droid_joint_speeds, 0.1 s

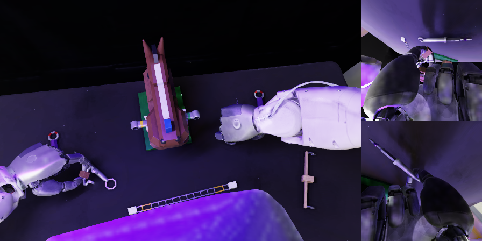R joints 112 -31 -63 86 -126 -26 6, 467 -170 44, 33 -12 -94, -35 -94 0, 11, tips -44 -82 191, -42 -103 196, -27 -77 97, -7 -80 92, 12 -87 82. L joints 100 -56 -58 84 -75 -39 33, 399 231 59, -4 -51 -86, 91 -37 18, 13, tips -44 81 186, -43 108 192, -27 81 96, -7 82 90, 12 88 79. Camera 173 13 798, 42 -6 -91, -13 -99 0

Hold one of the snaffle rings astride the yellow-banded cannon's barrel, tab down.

[0.00, 0.00, 0.00, 0.00, 0.00, 0.00, 0.00, 0.98, 0.000, 0.000, 0.000, 0.000, 0.000, 0.000, 0.000, 0.000, 0.000, 0.000, 0.000, 0.000, 0.000, 0.000, 0.000, -0.31, 0.01, 0.39, -0.14, 0.25, 0.21, 0.15, 1.00, 0.000, 0.000, 0.000, 0.000, 0.000, 0.000, 0.000, 0.000, 0.000, 0.000, 0.000, 0.000, 0.000, 0.000, 0.000]
